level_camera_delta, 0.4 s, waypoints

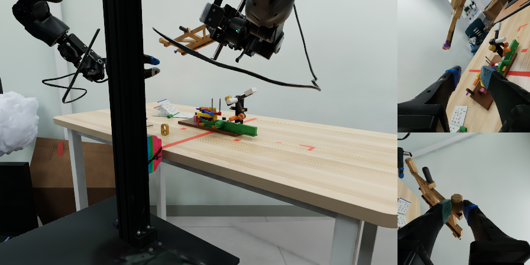R 28 -106 781, -56 -34 76, 45 -89 -7, 15. L -130 18 906, 100 -3 9, 8 71 -70, 30. Camera 230, 0 25 97, 100 0 0

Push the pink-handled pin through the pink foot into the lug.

R500500500500500500485 L473548503467472527501
